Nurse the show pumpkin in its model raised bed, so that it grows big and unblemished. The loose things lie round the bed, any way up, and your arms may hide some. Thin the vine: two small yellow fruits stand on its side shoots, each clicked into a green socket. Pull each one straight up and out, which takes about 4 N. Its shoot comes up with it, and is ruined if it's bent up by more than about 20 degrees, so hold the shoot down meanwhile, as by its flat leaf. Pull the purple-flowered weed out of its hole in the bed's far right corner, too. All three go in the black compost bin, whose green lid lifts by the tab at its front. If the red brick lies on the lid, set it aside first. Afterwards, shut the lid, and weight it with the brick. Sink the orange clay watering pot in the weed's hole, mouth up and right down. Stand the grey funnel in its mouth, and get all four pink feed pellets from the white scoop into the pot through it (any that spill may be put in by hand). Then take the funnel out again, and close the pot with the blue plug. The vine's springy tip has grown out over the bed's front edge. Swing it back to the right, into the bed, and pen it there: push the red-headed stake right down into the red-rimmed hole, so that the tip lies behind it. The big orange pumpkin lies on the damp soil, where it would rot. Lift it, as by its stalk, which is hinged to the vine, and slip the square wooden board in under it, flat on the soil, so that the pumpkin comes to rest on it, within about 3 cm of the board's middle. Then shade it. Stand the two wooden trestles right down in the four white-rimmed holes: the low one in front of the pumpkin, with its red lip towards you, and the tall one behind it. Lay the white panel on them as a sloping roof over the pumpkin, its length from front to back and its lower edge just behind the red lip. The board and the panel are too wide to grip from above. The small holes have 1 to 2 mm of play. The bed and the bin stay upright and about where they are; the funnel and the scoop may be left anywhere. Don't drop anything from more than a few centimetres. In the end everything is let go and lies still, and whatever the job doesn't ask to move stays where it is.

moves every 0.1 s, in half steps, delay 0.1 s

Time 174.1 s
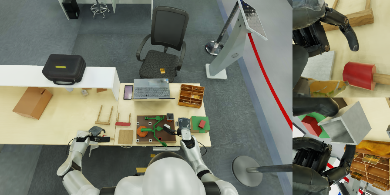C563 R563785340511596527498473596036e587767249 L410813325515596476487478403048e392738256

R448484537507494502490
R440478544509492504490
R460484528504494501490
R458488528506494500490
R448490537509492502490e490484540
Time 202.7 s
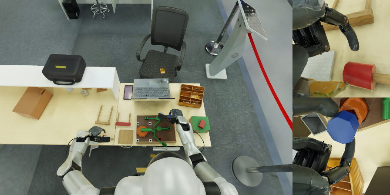C563 R549796358480598506503495600034e577758269 L410813325515596476487478403049e392738256

R499516498
R500512500
R500514500
R500514500
R499510498
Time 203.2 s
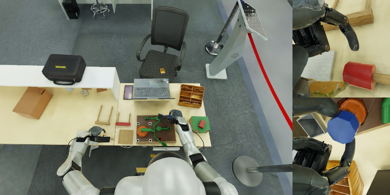C563 R549799358480598506503495600034e577758269 L410813325515596476487478403049e392738256

hold
hold
hold
hold
hold
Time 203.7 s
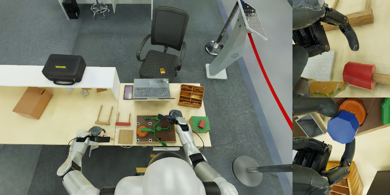C563 R549800358480598506503495600034e577758269 L410813325515596476487478403049e392738256

hold
hold
hold
hold
hold
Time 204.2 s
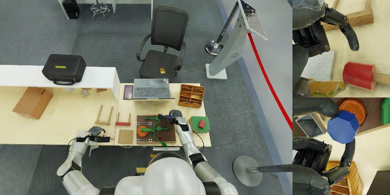C563 R549800358480598506503494600034e577758269 L410813325515596476487478403049e392738255

hold
hold
R500502500500500500528 L499502498513500496500
R500502500500500500528 L498506494528500494500
R500482500498500501520 L498512486526498495500
R502462501500500500505 L498512484517498495500
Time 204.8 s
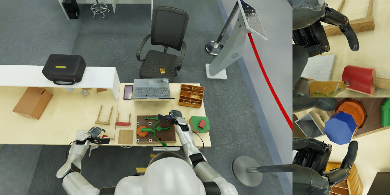C563 R549800357480598505503496600051e577758269 L410814325518598489487492401049e392739252

R505460503 L499508490513500496500
R505468503 L498506494512500497500
R505478503 L498504494510500497500
R503488503 L501510496
R503494503 L501514498
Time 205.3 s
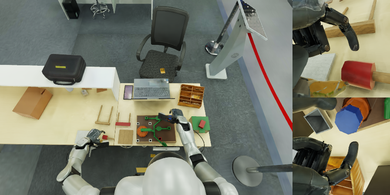C563 R549794357480598505502495600053e577758269 L410815324521598501487503401049e392741248

R503496503 L504514501
R503496503 L502512501
R503496503 L503510503
R503496503 L503510503e504498513
R501496502 L505508503e501496512
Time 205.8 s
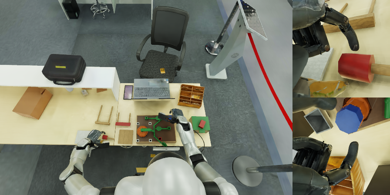C563 R549793357480598505502495600053e577758269 L410818323521598501487503401049e394743250

R501498502 L499500504
L499498504
hold
hold
L499498502500500500460
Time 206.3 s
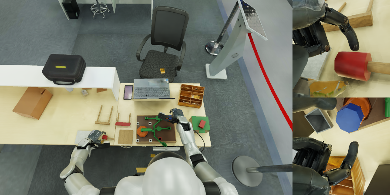C563 R549793358480598505503495600053e577758269 L410819323521598501487504401049e394743251

L499498502500500500460
L498500501500500500474
L500500500500500500474
L500500500500500500474
L500474500
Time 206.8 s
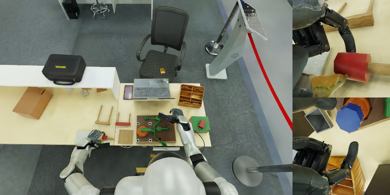C563 R549793358480598505503495600053e577758269 L410819323521598501487504401030e394742251

L502450499
L493464498
L491490496
L497500497
hold
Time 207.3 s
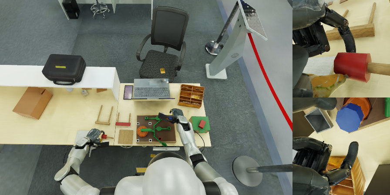C563 R549793358480598505503495600053e577758269 L410813324521598501487504401030e390739248

hold
hold
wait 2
R499480498507488494473 L507478502488496493490
R501460498511478489473 L514456504473494487490
R499452498515472486490 L528444513470494483490
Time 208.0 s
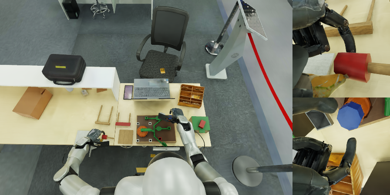C563 R549790358482598507497492600035e579758269 L412811323525597493489496401030e389738249

R493450498515470486500 L542444517472492483490
R486446496517470485500 L562446520472494483490
R482444495517472487500 L573448523470494483490
R478452494514476490500 L577454524477496486490
R478458494512480490500 L574460521482498486490
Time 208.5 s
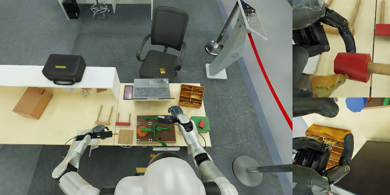C563 R545777357490598517470481594029e586757272 L425798326540586469494468405030e388734254

R477460492512480490500 L569464518482498486490
R486476496509488493500e520490513 L544476515492498492490
R483476492507488494500e516490512 L545478512492498492490
R476468488510484491500 L557478511483498490490
R467460486512482492500 L573470517482498488490
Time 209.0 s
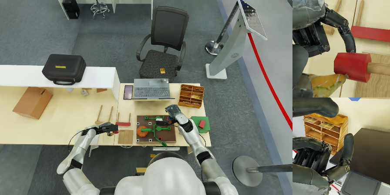C563 R541769355493597523457477587029e589755275 L437793328548578459494457410030e392736259

R479476491507488496500 L549478513490498493490
R473476485509488495500 L549480511490498493490
R460472476511484495500 L559480511483496490490
R450466470513482494500 L573474515482498488490
R470478481509488495500 L549482511490500493490
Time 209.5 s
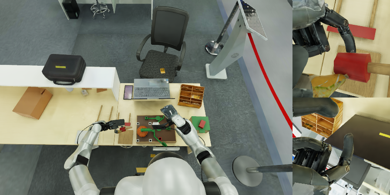C563 R532761351494595531445471578029e589754277 L452787330555566449492444418030e400738266

R466486476508490498500e501496504 L550480509489498491490
R455486467510488499500 L560480508483496490490
R445484459512486499500 L575476510482498486490
R466492474508492500500 L548484509489500491490
R464504468507494502500 L545486506488498493490
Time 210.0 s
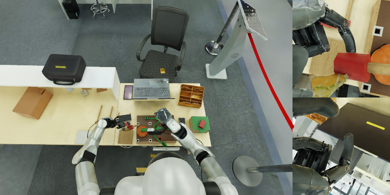C563 R521756344492592539435465568029e588754277 L468782332562552441488432427030e409740272

R455510459509494504500 L557484505481496491490
R446512447509492504500e491512484 L569480503480498487490
R455520457508496506500e497512480 L565484501480496487490e527484530
R464526467507498509500 L556488499482496488490e518482526
R472530473504500507500 L536492502486498494490
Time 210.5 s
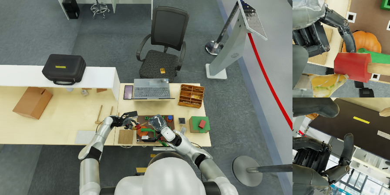C563 R510758334486587547435456562029e585757273 L482779331568534435482422440030e417739277

R477524475504500505500 L530492502488498493490
R484522486502502506500 L529496494488500493490
R488522495500504508500 L523500494488498495490
R491520498500504506500 L515500496491498496490
R493516496501502504500e501502498 L512500497493500498490
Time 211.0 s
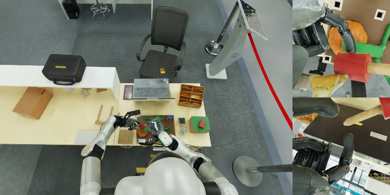C563 R505763331481585549439451562029e584760268 L488778330571523433478417449030e420738280

R493512496501502504500e504500499 L512500497495500497490e497484513
R496514499501502504500 L512500497495498497490e497482513
R496512499501502504500 L505500503496498499490
R495514497501502504500 L506498500495498497490
R495510497 L508500498
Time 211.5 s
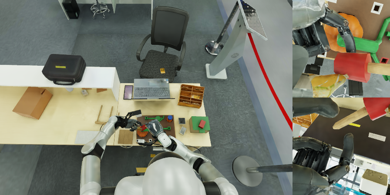C563 R504766331479584551443447563029e584760266 L491778329572516433476415454030e420735282

R497506497 L504502499e498488509
Le498488509
L497498505
L499498504
hold
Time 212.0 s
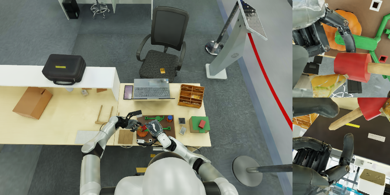C563 R504767331478583551444447563029e583761266 L492778329573514433475414455030e420734283

hold
hold
R495512505
R493520512
R495520512
R496514509
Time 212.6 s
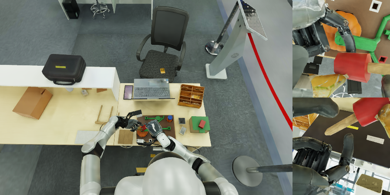C563 R503770332478583551444447563029e583761266 L492778329573515433476414455030e420734283

R496512507
R496510507
R496508507
R496508507e502492514
R496510507499498498500e502492514
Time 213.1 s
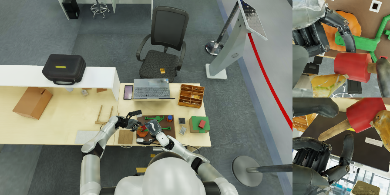C563 R501773334478583551444447563029e582760266 L492778329573515433476414455030e420734283

R502506508
R501500504
hold
hold
hold
R502500501500500500472
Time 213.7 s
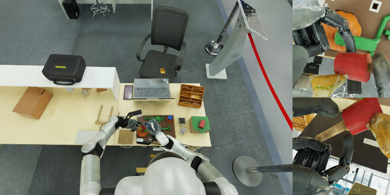C563 R501774335478583551443447563029e582759268 L492778329573515433476414455030e420734283

R502500501500500500472
R501500502500500500493
R500500500500500500493
R500500500500500500493
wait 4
L500500500500500500526
L500500500500500500526
L500500500498500501518
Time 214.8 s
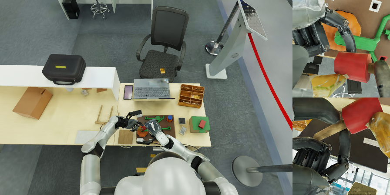C563 R501774335478583551443447563011e582759268 L492778329573515433476414455038e420734283

L500500500500500500505
hold
hold
hold
L480486516
L460474536
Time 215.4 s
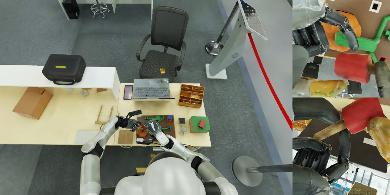C563 R501774335478583551443447563011e582759268 L492778329573514433476414455047e420734283

L458472543
R515510502494498514493 L477476536514496498500
R529520506487498527493 L487478528528496494500
R538532510483500530493 L501484525533494493500
R536530509483502530493 L515492523534492495500
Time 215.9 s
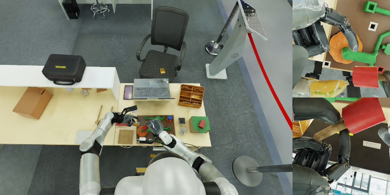C563 R504776336466583545449444565011e585761266 L485772338575522437475422443047e419730285

R536530509481504530493 L533500514534494495500
R534530509481504530493 L543502513533494493500
R534528509481506528493 L552504508533494493500
R531524508481508528493 L561506504533494493500
R528520505481510528493 L562510499533496493500
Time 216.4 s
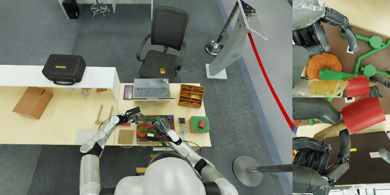C563 R512782338446577534466443575011e589763262 L493771343580535451476443421047e419733283

R525520501480510526493 L561514495531496493500
R515512500487506514493 L538510494517498495500
R512508499487506514493 L534512488515498496500
R513504501485508521493 L533514493524496495500
R510506499488506516493 L533514485519498495500e524528481
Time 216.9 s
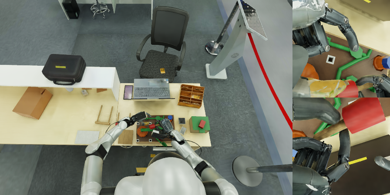C563 R518786339432568527484451586011e589764257 L506773344584543466479469408047e425738281

R512506497486508516493 L516510491508500498500e515520486
R513504496480512524493 L505506495
R513504496478514525493
R511502495478514525493
R509500493478516525493
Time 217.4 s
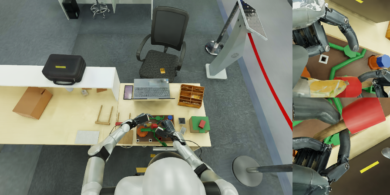C563 R521787338422558524502464593011e587766253 L509775342584543469478475406047e428742279

R507500494477516523493
R505498495477514523493
R503498495477516523493
R501498496477516521493
R499498496477516521493
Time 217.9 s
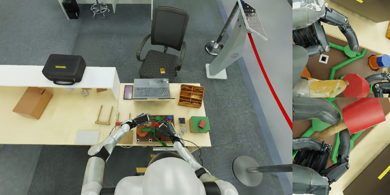C563 R523787337415546525521487597011e583767247 L509775342585543469478475406047e428742279

R495498497477518521493
R493498498475518522493
R489500499475516523493
R490500501477518521493
R494502500487510512493e494498502
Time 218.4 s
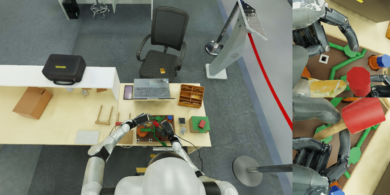C563 R522787337411535530536514592011e577767243 L509775342585543469478475406047e428742279

Re508500506
hold
hold
hold
L512504497
L519510493
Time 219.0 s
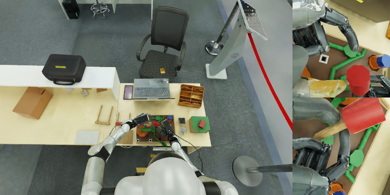C563 R521787337411532531538520590011e576767243 L509775342585543469478475406047e428742279

L522510490
L518510491
L515508494
L513506494
L511506495
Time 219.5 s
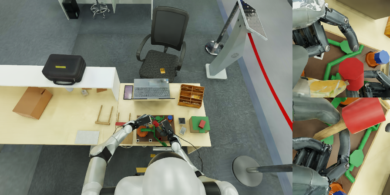C563 R521787337411533531538519590011e576767243 L513777341585543469478475406047e431743279

L510508493
L510508493
L509506495
L506502498
hold
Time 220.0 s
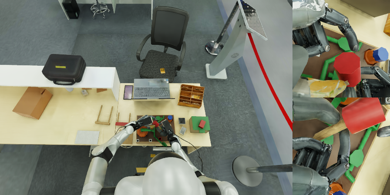C563 R521787337411533531538519590011e576767243 L515778340585543469478474406047e433743278

hold
hold
L499502498500498500460
L500500500500500500460
L499500498500500500473
L499500498498500501473
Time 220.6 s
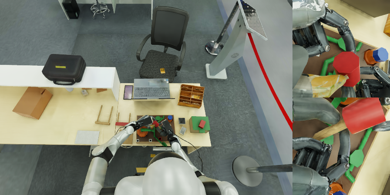C563 R521787337411533531538519590011e576767243 L516778340585543469479475406031e433744278

L502500499500500500473
hold
hold
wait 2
R500500500500500500530
R500498500500500500530
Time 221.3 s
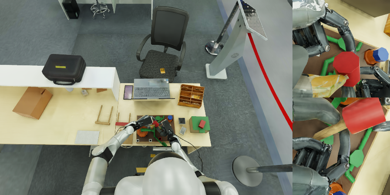C563 R521787337411533531538519590011e576767243 L516778340585543469479474406031e433744278

R500498500500500500518
R500500500500500500505
hold
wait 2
R522492483
R547482468
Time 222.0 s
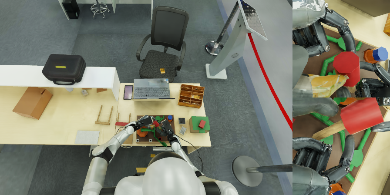C563 R522786336411532531538519591032e577767243 L516778340585543469479474406031e433744278

R547488466
R529498477502488499500 L503500489503508503490
R516504483506474500500 L508500477507516504490
R519512486510468499500 L510494475510520506490
R519522484512468497500 L510492475510518507490
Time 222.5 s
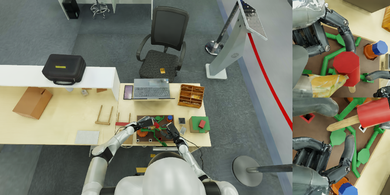C563 R529785330407531520526516595032e587768239 L517779336581546464472477407031e432743278

R518536474510468493500 L510490475513514511490
R515544465510468493500 L510490470514512513490e490506493
R514544453508476485500 L509492473513508515490e490510488
R512542445506484478500 L509496473510504514490
R506528455504490484500 L507498479507504509490
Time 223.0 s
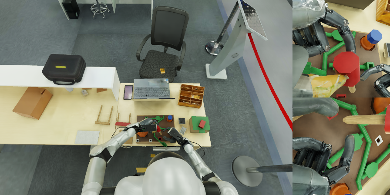C563 R533794321408539499501506600032e598767240 L520777329571560462465483408031e430743278

R503514458503502481500 L507498479509500510490
R499504452503512472500 L512500476513498515490
R495498452499518473500 L515500471513498515490
R496494464499520475500 L511500474511496516490e503518481
R493492475500522477500 L512502476511494516490e508522477
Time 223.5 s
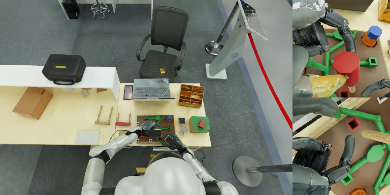C563 R534796311420559507510503599033e600767230 L522777324562572470468488406031e428744276

R493494481500526479500 L516502475510492514490
R492504488500520485500 L516500477510492514490
R493516491497514490500e445500466 L514502482510490514490
R505536505498506494500e452500478 L512502484510490514490
R512548513496498501500 L512500484510490514490e524524475
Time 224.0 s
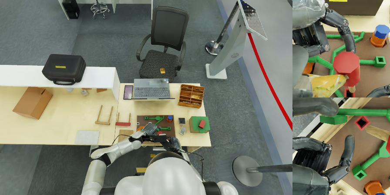C563 R534798308432571520527499596033e592767223 L524779320552583483478493403031e431748272

R529532538498488501500 L511498487510490514490e528528467
R536508556500480500500 L514502482507490510490
R529498544501488498500e510502537 L511500489505494505490
R518498543501488498500e500502535 L514504482499494502490
R508500543501486502500 L504502493504492507490e548528443
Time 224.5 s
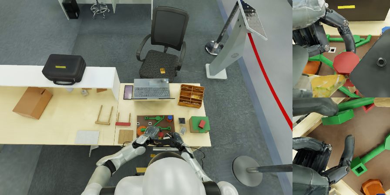C563 R540803317431571511516501599033e594768231 L525779318543590495487500401031e439756262

R514496550502488499500 L509500489503492503490
R508498529502492499500 L511500489
R505498524502494499500 L505502496e524508475
R500500523500492500500 L502508499e525510470
R501498525500492500500 L504512493498498501490
